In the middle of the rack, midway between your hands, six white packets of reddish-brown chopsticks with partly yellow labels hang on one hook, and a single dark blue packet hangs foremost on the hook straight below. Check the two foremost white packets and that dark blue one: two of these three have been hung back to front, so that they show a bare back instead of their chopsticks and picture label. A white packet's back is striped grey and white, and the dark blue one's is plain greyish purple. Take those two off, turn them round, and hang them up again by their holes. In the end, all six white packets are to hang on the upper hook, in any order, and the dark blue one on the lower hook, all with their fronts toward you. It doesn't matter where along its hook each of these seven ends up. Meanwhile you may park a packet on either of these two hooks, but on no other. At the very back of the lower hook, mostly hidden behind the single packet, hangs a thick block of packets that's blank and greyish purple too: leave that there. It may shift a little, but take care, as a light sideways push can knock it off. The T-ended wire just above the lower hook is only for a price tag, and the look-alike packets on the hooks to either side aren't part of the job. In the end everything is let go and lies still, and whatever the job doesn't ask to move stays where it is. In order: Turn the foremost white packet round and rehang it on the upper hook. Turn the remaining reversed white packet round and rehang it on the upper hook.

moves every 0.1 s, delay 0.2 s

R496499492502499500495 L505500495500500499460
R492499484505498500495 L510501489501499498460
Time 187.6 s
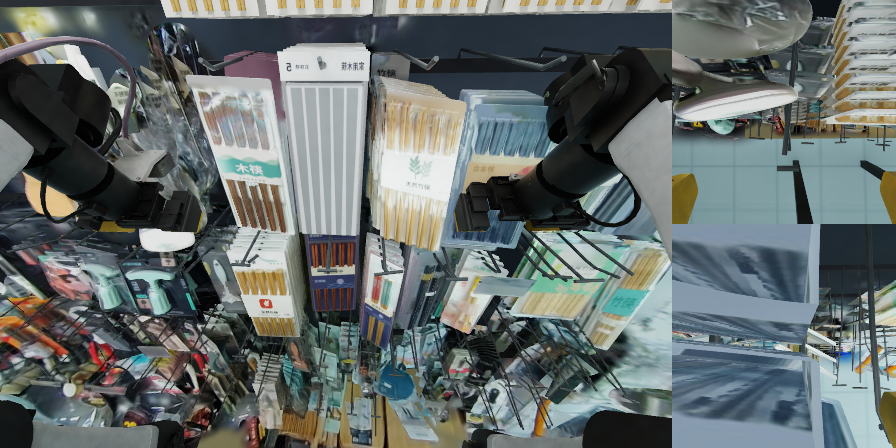C538 R564567332501588548600499500094 L426567335500588547600500499094

R484496475511496500500 L518502478502498496472
R477491470517494501500 L525500469504497495490
R476490473515494502500 L523497471505497495495
R473493480514493503500 L521499470505495493500
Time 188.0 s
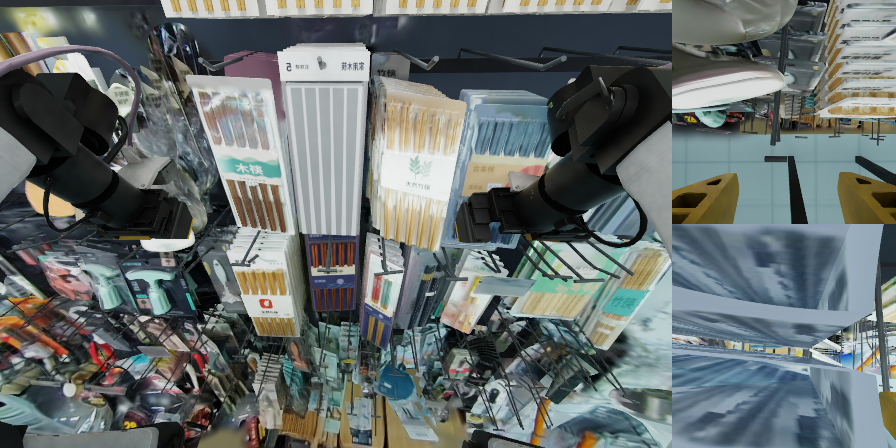C538 R562568327501585552600498501090 L429569332503589546600497499048

R471497487515492505500 L521505468504494491500
R473499489513493506500 L520507470503494490500
R470497487514492508500 L520507468504494487500
R466497489516491509500 L520510467504493484500
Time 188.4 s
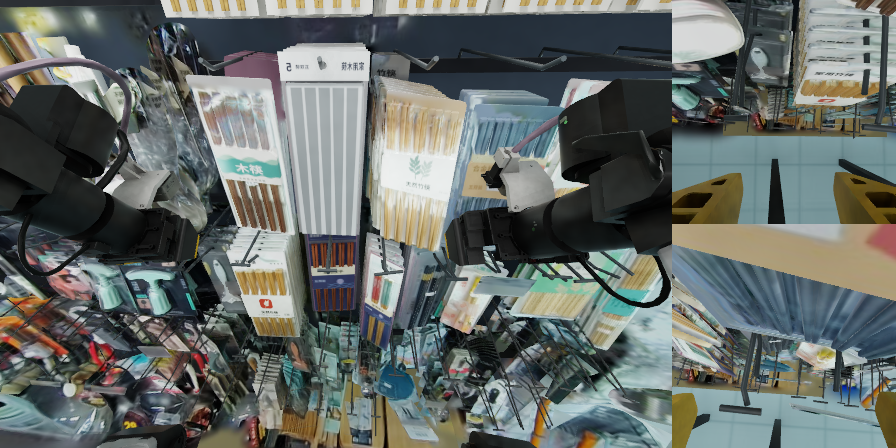C538 R553567320495574567599498510090 L438570320508586550599490502046

R472498490512493508500 L517509475503495486500
R471499489512492509500 L518508476504496484500
R469498490515491509500 L519510474504496482500
R465502491515490509500 L518510477504497484500
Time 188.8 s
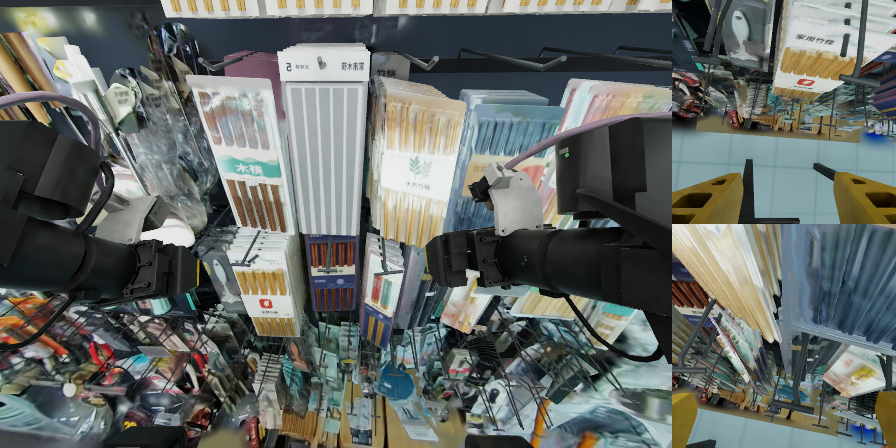C538 R545566317484562577598500520090 L441573310514583554597479508046

R466502493516491509500 L515506482504497486500
R467502500516494509500 L510500491503498491500
R467502505515496509500 L508500497501500494500
R482503506509501507500 L505499500501501496500
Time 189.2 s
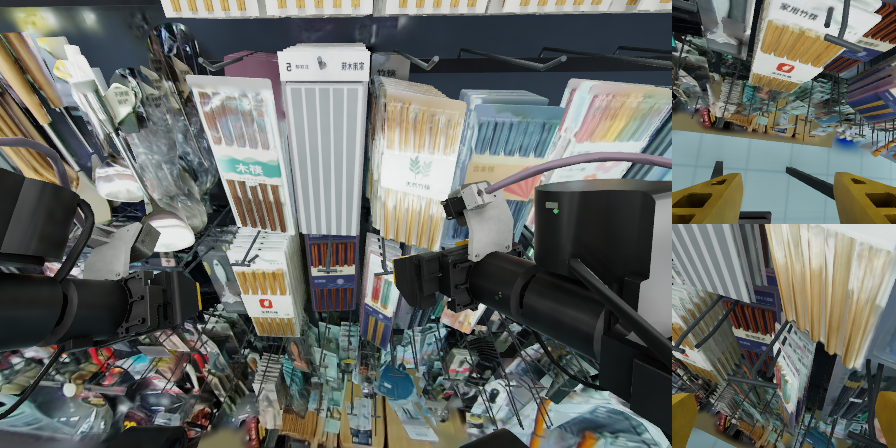C538 R530565315464543583592502539090 L445577303522578558593465511046

R485502511508504505500 L504499500
R479498516511505506500 L504499500
R472499517512503505500 L503499500
R474508519508505502500 L502499500
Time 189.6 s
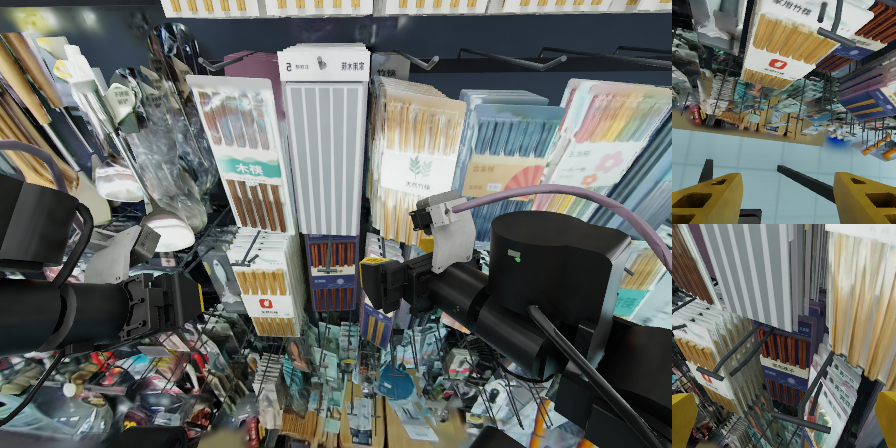C538 R517564318454523586588503547090 L446577302525578557592462511046

R480509519506507500500 L502499500
R484507516506506499500 L502499500
R488505513505506499500 L502499500
R490504510504505499500 L502499500
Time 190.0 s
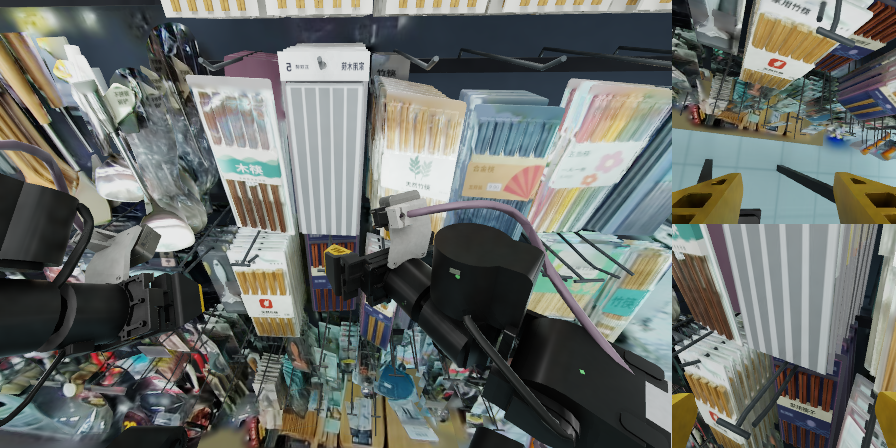C538 R508565324454515588589503546090 L446577302525578557592462511046

R493503507503504499500 L502499500
R495502506503503499500 L502499500
R496502505503503499500 L502499500
R495501504503502500500 L501499500
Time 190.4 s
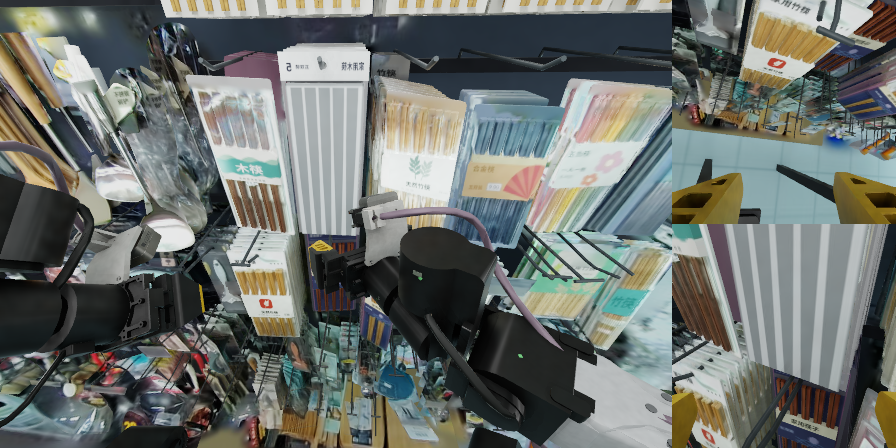C538 R504567327457512590590500543090 L447577302526578557592462511046

R495502504502502500500
R495503505502502500500
R495502504
R497502502
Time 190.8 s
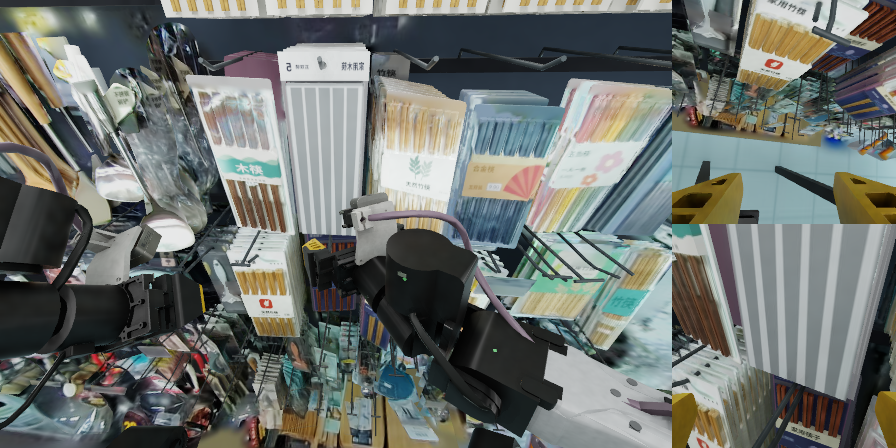C538 R501567329458509590591499542090 L447577302527577558592461510046

hold
hold
hold
R500499503501501500505
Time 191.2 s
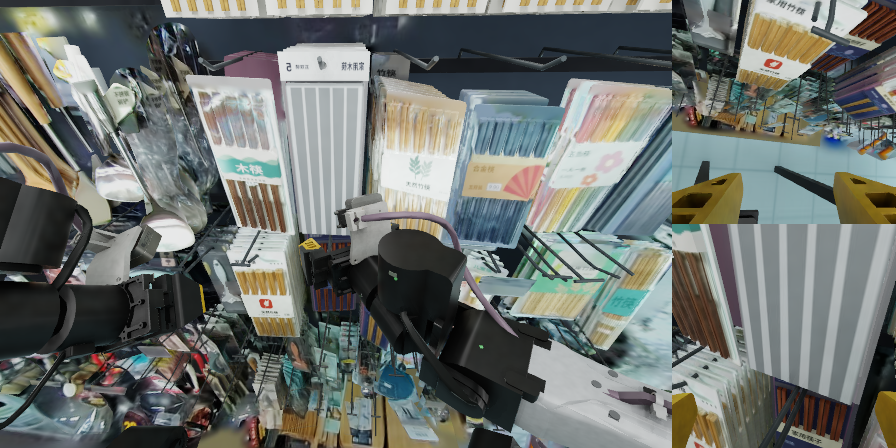C538 R500568330459509591591498541090 L447577302527577558592461510046

R501499508501502500505
R502499517501503500500
R503498524500503500500
R501497528500503500500
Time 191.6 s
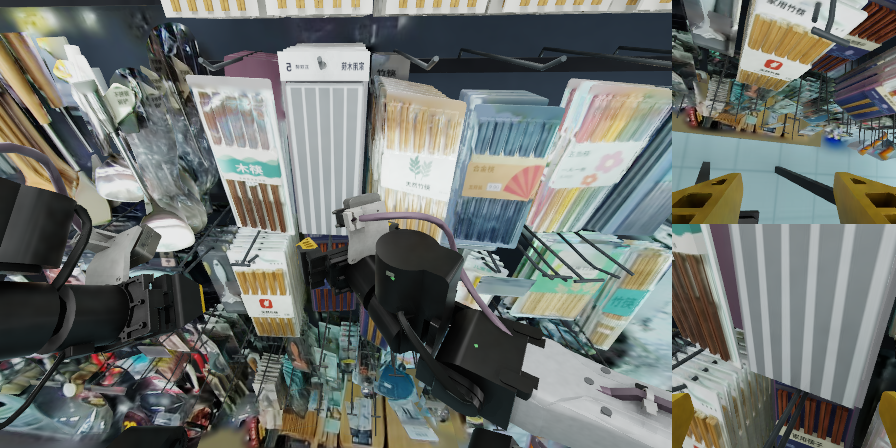C538 R500568331460508591591498540093 L447577302527577558592461509046

R497491527
R493484525503499503500
R491481523503498503500
R490483521503498502500
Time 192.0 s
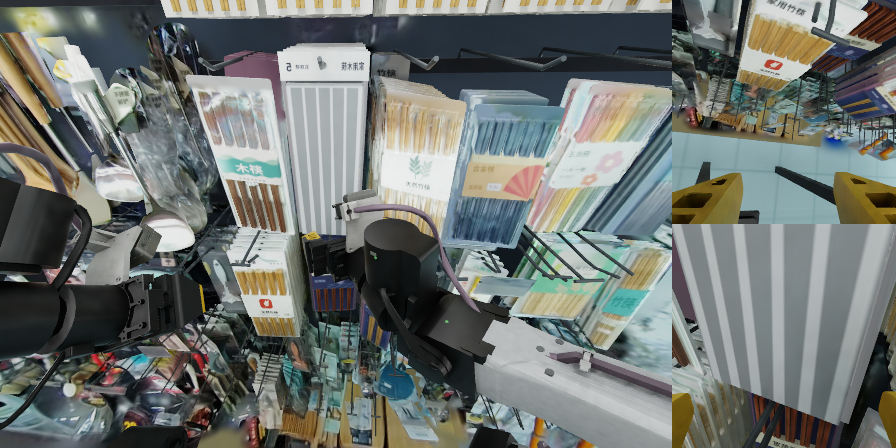C538 R501572341466512593594496535093 L447577302527577558592461509046

R490483521503498502500
R492483517503498503500
R493483513503498503500
R495483506503495503488
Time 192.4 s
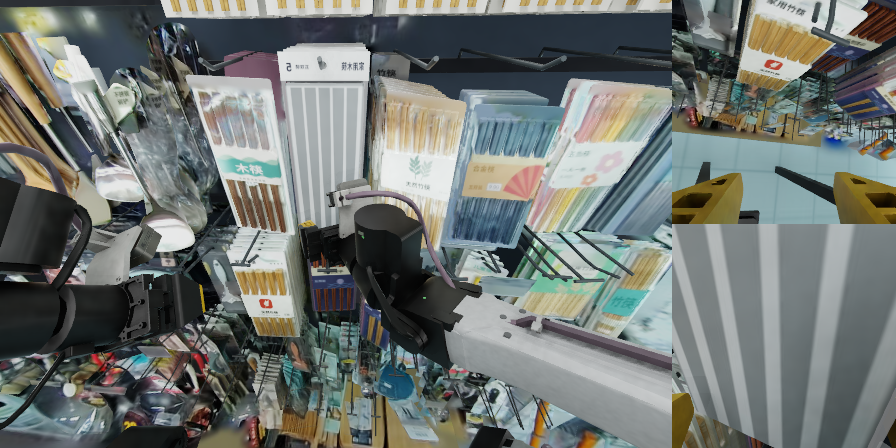C538 R499572347466511593594496535093 L447577302527577558592461509046

R497483503503493503488
R500482501503491503481
R502482500503489503487
R504482499503488503482
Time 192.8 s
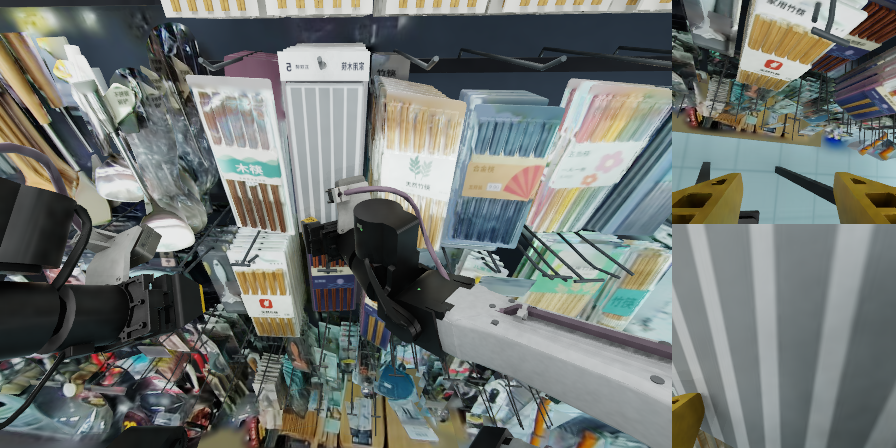C538 R498572350463512592593497537079 L447577302527577558592461509046

R504483497503487503487
R503486497502487502481
R502489496502487502487
R501490496502487502482
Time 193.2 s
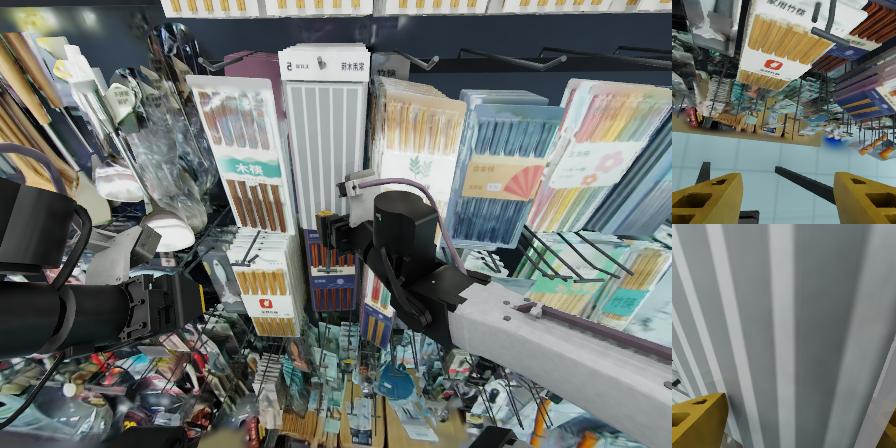C538 R501570351456510589590498544054 L447577302527577558592461509046

R502490496502487501487
R499491492502487501491
R496491487502488501500
R495491483502488501500
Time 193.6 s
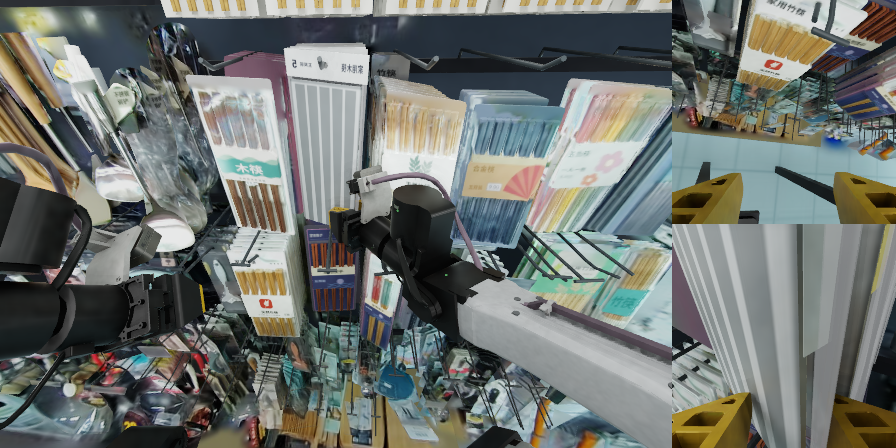C538 R503570352448510585585499552032 L447577302527577558592461509046

R497493483501489501500
R499495484501490501494
R499496485501491501494
R499496488501493501500
